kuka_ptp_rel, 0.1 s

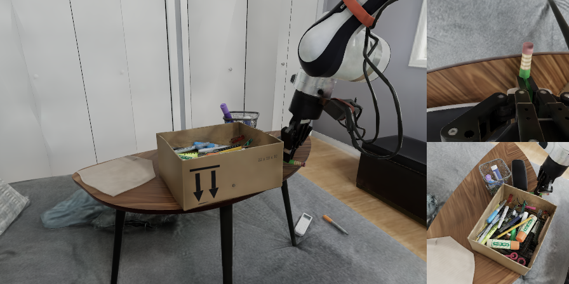R joints 2 2 4 -137 18 149 -25, 540 81 29, 19 19 -96, -32 94 12, 7. Camera 36 595 309, 82 -48 -32, -52 -86 -4

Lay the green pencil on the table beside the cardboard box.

PTP_REL {A1 0.06, A2 0.57, A3 0.01, A4 0.43, A5 -0.08, A6 0.18, A7 0.06}
GRIP(0.3)
